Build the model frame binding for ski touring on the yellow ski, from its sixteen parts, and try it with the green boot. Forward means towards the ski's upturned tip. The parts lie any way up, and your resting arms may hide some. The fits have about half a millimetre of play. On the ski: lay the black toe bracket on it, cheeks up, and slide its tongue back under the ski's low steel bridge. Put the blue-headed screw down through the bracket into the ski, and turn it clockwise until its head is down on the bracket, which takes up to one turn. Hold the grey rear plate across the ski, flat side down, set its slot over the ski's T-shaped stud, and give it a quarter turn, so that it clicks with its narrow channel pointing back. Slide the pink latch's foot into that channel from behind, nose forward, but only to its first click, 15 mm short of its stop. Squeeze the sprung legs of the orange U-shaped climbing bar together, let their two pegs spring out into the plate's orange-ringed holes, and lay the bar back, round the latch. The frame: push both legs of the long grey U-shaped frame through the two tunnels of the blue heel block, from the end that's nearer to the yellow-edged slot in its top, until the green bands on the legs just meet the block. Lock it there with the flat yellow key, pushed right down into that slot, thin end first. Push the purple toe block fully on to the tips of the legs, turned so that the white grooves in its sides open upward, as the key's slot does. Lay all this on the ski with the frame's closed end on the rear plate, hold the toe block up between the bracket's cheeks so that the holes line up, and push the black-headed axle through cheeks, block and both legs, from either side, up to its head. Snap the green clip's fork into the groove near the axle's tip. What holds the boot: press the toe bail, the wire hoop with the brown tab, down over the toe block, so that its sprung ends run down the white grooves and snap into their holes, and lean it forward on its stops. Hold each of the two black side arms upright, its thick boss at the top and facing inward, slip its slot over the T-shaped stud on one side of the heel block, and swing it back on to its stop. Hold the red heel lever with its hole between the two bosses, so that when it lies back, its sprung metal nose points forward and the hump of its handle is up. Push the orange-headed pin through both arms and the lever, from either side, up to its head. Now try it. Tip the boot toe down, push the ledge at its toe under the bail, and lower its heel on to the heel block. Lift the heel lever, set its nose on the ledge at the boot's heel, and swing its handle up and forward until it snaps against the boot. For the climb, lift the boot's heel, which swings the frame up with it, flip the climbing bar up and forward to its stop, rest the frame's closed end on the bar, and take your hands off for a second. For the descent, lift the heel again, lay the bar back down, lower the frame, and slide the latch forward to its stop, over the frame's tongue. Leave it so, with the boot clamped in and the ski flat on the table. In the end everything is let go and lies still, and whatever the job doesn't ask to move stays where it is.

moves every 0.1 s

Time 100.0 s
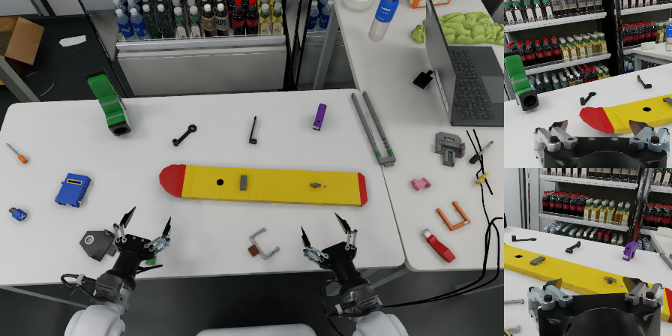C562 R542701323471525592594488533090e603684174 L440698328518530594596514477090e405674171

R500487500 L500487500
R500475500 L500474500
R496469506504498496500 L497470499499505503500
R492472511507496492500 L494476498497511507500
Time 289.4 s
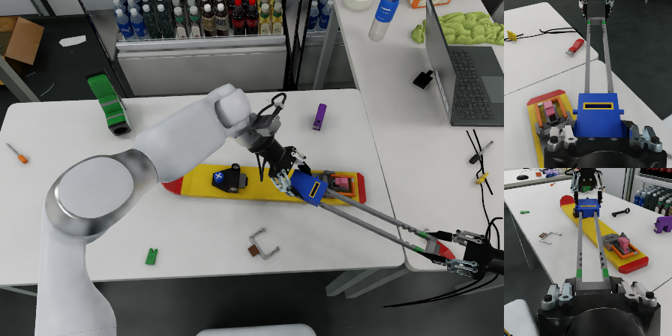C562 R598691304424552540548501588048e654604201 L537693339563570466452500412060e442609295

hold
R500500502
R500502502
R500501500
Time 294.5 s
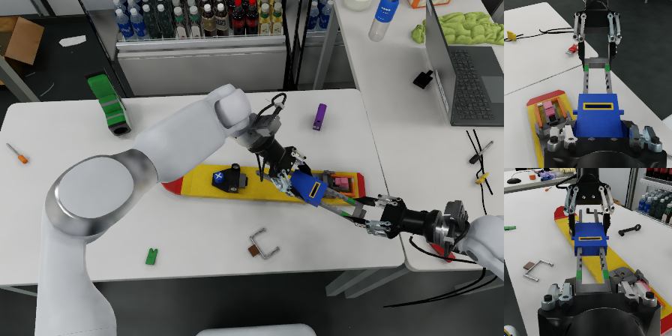C562 R559692326425552541548500588048e654620223 L537693339563570466452500412060e442609295

R482499509
R481499509
R486499507
R488499505
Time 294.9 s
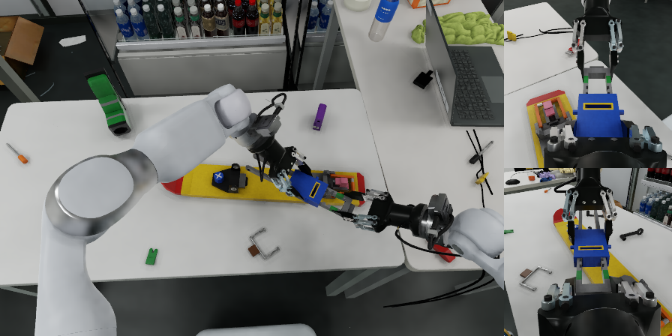C562 R552692329425552541548500588048e653623229 L537693339563570466452500412060e442610295

R490499505
R491499504
R492499503
R492500503
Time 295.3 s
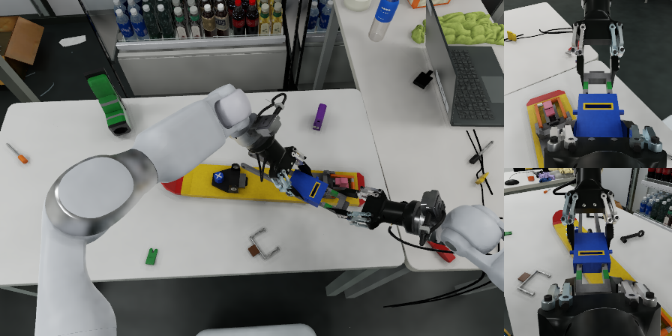C562 R549692331425552541548500588048e652625231 L537693339563570466452500412060e442610295

R495500502e498507503
R495499502e499507502
R494500502
R496500501
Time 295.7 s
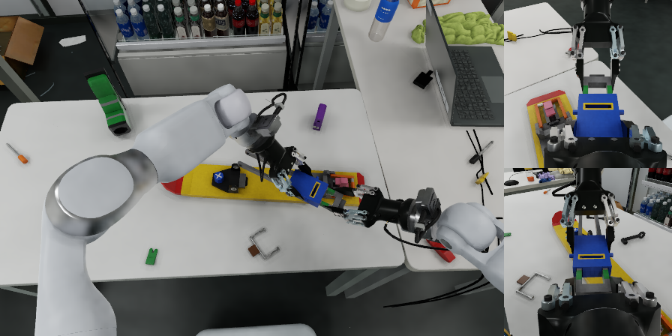C562 R548692332425552541548500588048e651627232 L537693339563570466452500412060e442610295

R498500500
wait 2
R498499500499499502490
R497499501499499503490
R497499501
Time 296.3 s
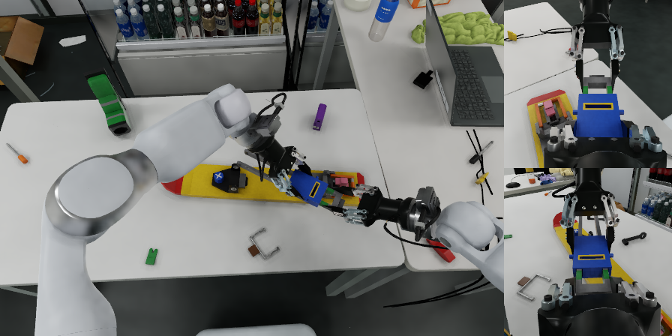C562 R547692332424551540547501588048e651627233 L537693339563570466453500412060e442610295

R498499500
R498499499
R498499499
R498499499
R499499500
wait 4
R499499499500500500514
R499500499500500500508
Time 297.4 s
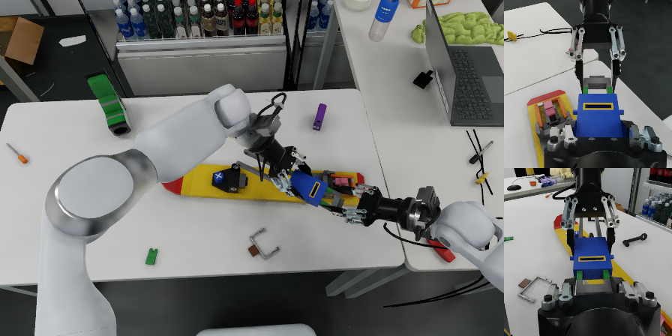C562 R546691332423550539547502588053e651627233 L537693339563570466453500412060e442610295

R500501499500500500505
R502502501
R508498497
R514494494
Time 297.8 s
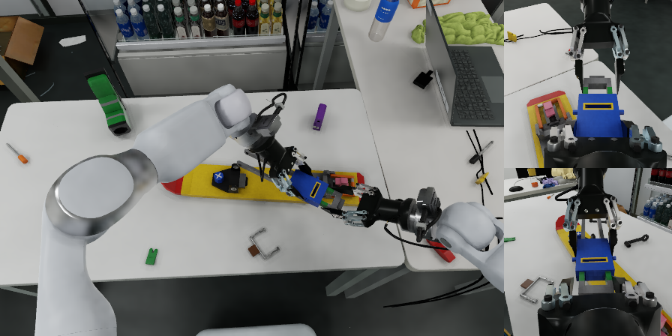C562 R547690331422550539546503589056e652626232 L537693338563570466452500412060e442610295

R519491492
R520490491
R522486494500503499500 L498503508500496500490
R523482497500505499500 L498506514500491500490
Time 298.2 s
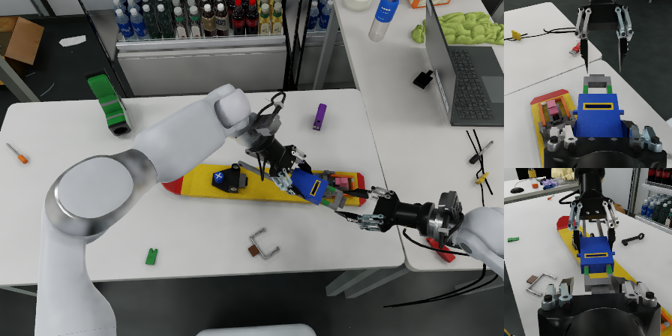C562 R554685327423550540548503588056e653621225 L537693341565570470456501410060e441610295

R530492503501511499500 L498510518499487499490e483512498
R536504507501516499500 L498513517499485498490e481515497
R526510503499511499500 L501509509499490497490
R526510503499511499500 L501508508498491498490
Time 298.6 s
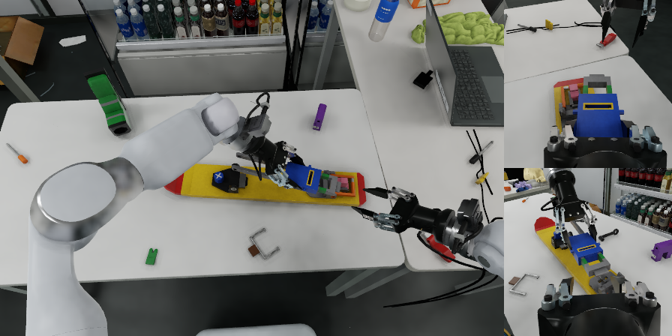C562 R565685330431550553562502578056e655616218 L536697349571568482474502403060e435614294

R533511507500516500500 L502511515498487498490
R528511503500513499500 L498511511499490499490
R527512502499512499500 L499515505499492499490
R533511505500515500500 L502520504499492498490
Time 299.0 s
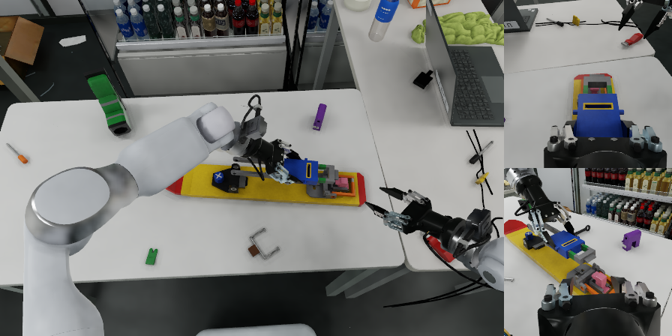C562 R576688333443549566576502564056e655613214 L535702355574567494490502401060e432616293

R528511503500512499500 L501519500498495499490
R527512502499512499500 L501514497
R534512506500516499500 L501510498
R528511503499512499500 L501508498
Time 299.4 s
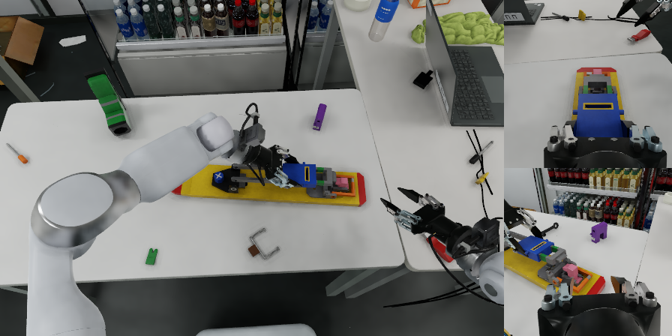C562 R587692335457549576587502549056e655611212 L535707355575567495494500400060e432620293

R527511502499512499500 L501505498
R535511506500516499500 L501501498
R527511502500512499500 L501501498
R527511502500512499500 L501501497
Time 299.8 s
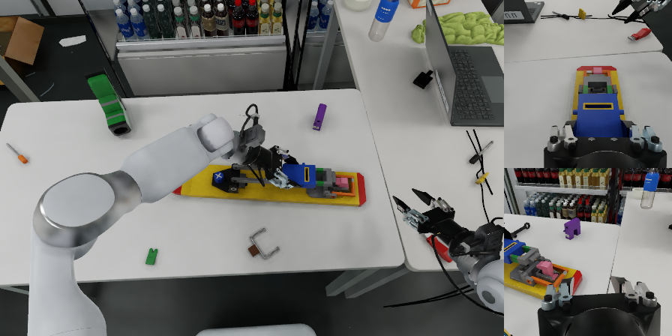C562 R598695338472548583595501532056e655611212 L535708355575567495494500400060e432620293

R534512505499516500500 L501501497
R526511503499512500500 L501501498
R527510504500511499500 Le502494501
R535513505500516499500 Le502494501
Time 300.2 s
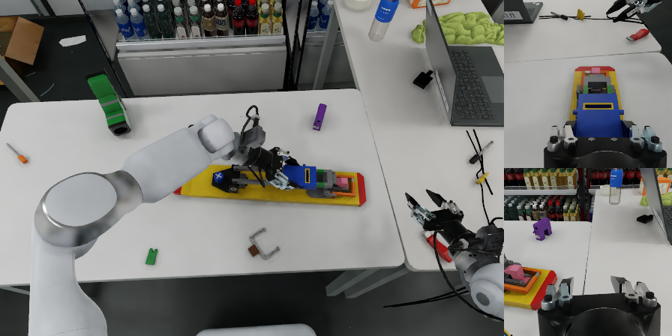C562 R608699340488548587599502513056e655612213 L536709355575566495493500400060e433620293

R528511503500512499500
R526511503499511499500 L500498501
R537512505499516499500
R528510504500512499500
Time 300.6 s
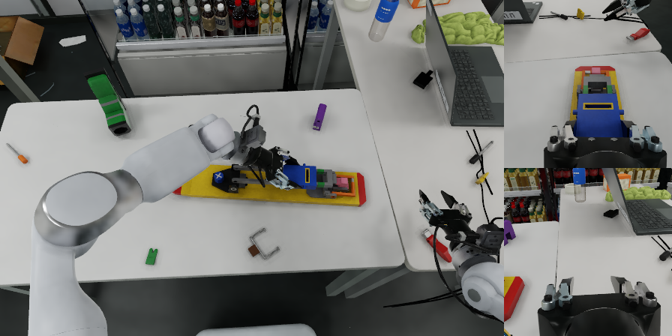C562 R619703343504548588600502494056e655615217 L536708355575567495493500400060e433619293

R528510504500512499500
R536512504500516499500
R528510503500512499500
R528510503499512499500
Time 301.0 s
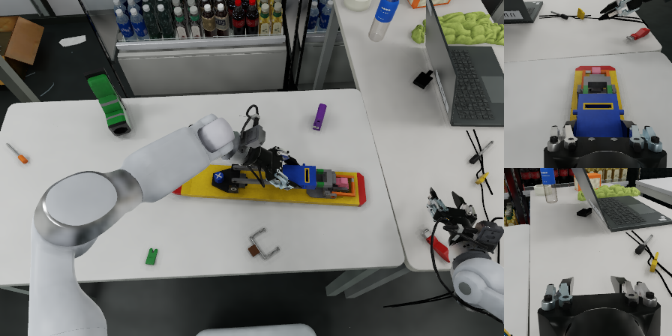C562 R629706345520548585597502476056e654619221 L535708355574567495493500400060e433619293

R536511505500516499500
R528508505501512499500
R529508505500512499500
R536509504500516499500
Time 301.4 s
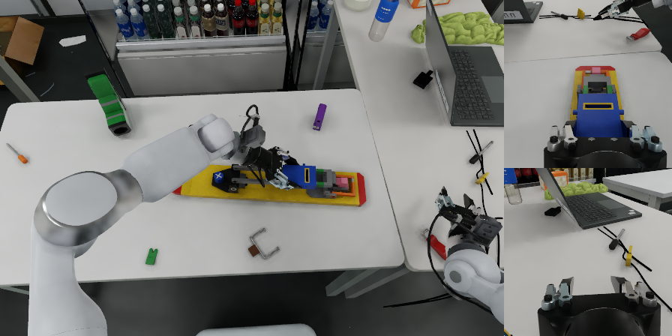C562 R640711347536548580591502458056e653624226 L535708355575567495493500400060e433619293

R528506505500512499500e497518507
R525505505500510499500e497517505
R527508501500511499500
R524507502500510499500
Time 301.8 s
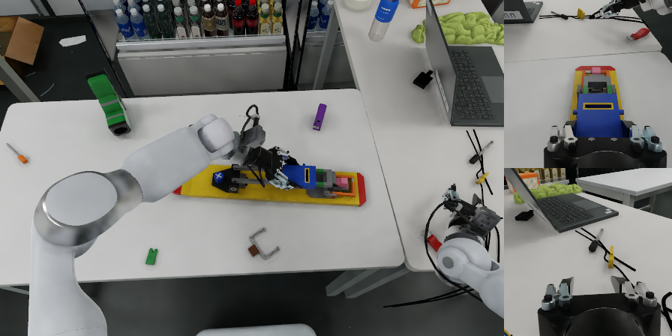C562 R648713349548547574583502445056e651630229 L535708355575567495493500400060e433619293

R521505502500508499500
R516502501500506499500
R514500501500505499500 Le502495501
R512500501500505499500 Le502495501
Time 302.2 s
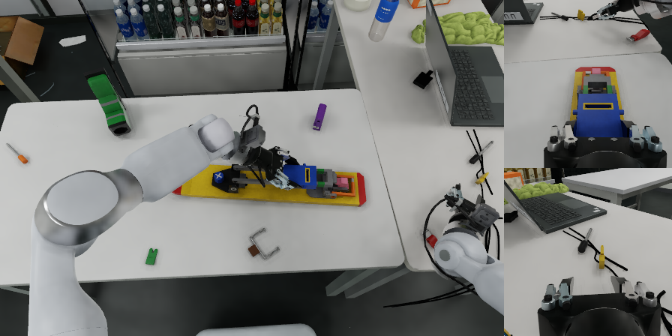C562 R653715350553547570579501439056e650633231 L536708355575566495493500400060e433619293

R513500501500505499500
R512501502500504499500
R513500501500504499500
R512500501500505499500
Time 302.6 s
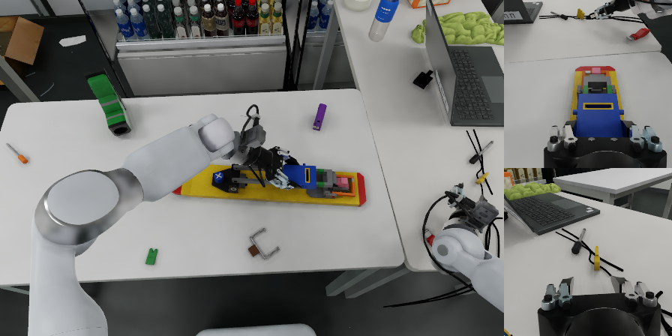C562 R656716350557547567576501435056e650635233 L536708355574567495493500400060e434618293

R510499500500504499500
R506499500
R506498499
R506498499
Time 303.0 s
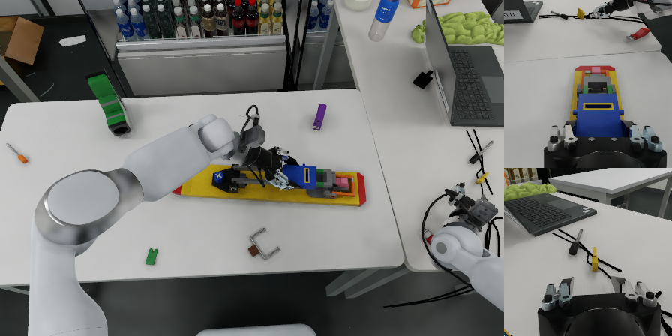C562 R657716351558547566575501434056e649635234 L535708355574567495493500400060e434618293

R506498500
R504499500
R502499499
R501500499
